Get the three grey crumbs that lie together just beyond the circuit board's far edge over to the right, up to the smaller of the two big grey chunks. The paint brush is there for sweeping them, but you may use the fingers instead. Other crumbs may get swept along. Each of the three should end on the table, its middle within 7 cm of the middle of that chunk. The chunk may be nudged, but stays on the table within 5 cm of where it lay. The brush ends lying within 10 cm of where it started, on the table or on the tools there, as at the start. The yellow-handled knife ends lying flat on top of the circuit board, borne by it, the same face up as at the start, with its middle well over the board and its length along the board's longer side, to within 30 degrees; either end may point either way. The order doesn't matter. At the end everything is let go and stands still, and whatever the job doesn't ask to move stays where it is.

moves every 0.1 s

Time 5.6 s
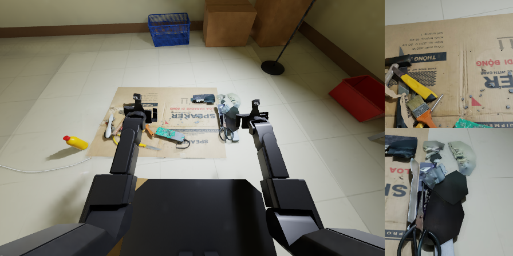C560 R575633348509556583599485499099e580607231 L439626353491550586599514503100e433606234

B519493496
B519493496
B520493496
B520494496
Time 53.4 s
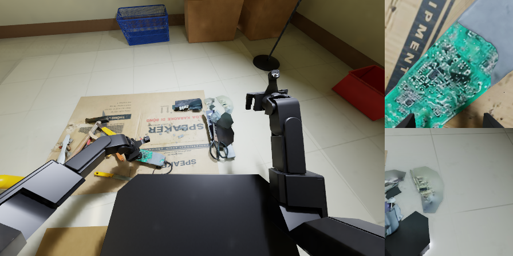C560 R571598349508556583599486500099e580605239 L421668303506600504553500415049e390580242

L446501479498510507500
L449500479499514505500
L451499481498510506500
L447498481499510507500
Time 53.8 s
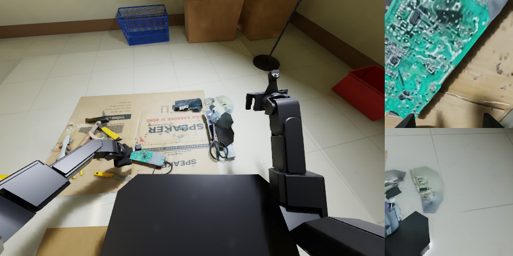C560 R571598349508556583599486500099e580605239 L411670297505600503537501407049e384574242

L449498480499515505500
L451496482498511505500
L448494486499510506500
L448494487501514505500
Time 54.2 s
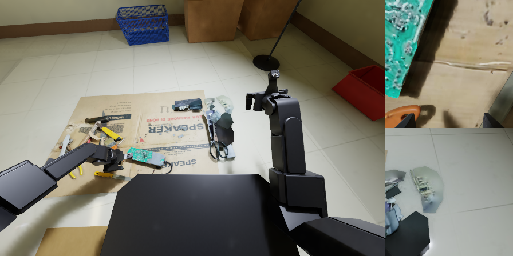C560 R571598349508556583599486500099e580605239 L401672290506600502517501401049e380568242

L452493486500510505500
L450493484499509506500
L456493488500511505500
L457492487499508505500
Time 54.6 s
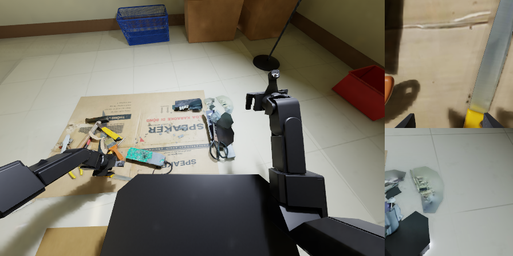C560 R571598349508556583599486500099e580605239 L392673285505600500501500400049e377564243

L459491490500506506500
L462491492500505506500
L466491493500505504500
L467491494500504504500
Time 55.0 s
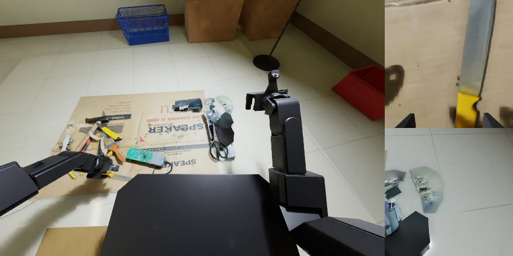C560 R571598349508556583599486500099e580605239 L387674282505600500492500400049e376561243

L467490495500503505500
L468490495500502505500
L469489496500502505500
L469489495500503505500
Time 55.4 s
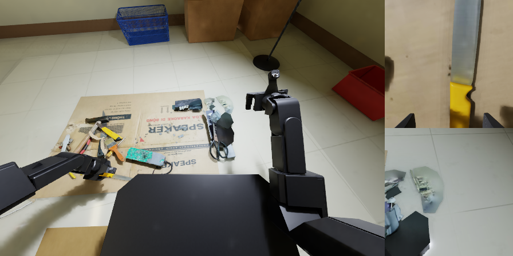C560 R571598349508556583599486500099e580605239 L384674281504600500488500401049e376560244

L470489496501502505500
L473489497500500505500
L475490497500500504500
L477490498500500504500
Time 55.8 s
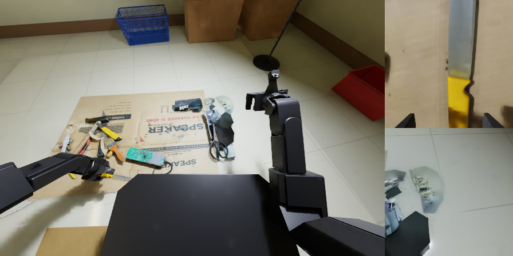C560 R571598349508556583599486500099e580605239 L383674281504600500486500401049e375560244

L476490498500499505500
L478489499501499504500
L478489499501499504500
L483491499500500503500
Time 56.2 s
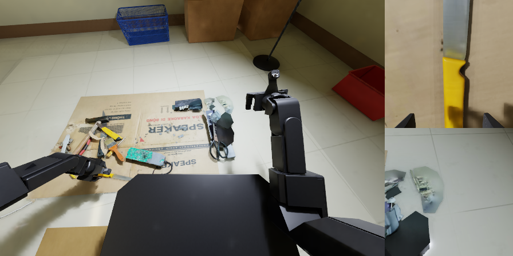C560 R571598349508556583599486500099e580605239 L378672280501600500486500401049e375558243

L493496500
L499498501
L499498501
hold
hold
L499499501
L499499501
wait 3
L499509499
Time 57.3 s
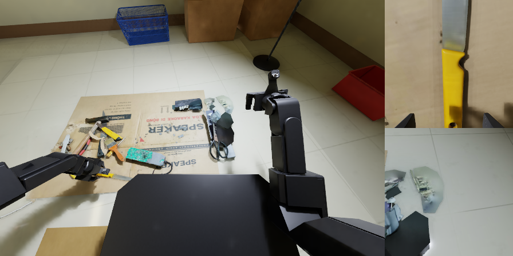C560 R571598349508556583599486500099e580605239 L377672280500600500486500401049e374557243

L499517497
L501522494
L512525495
L522526498499500497500
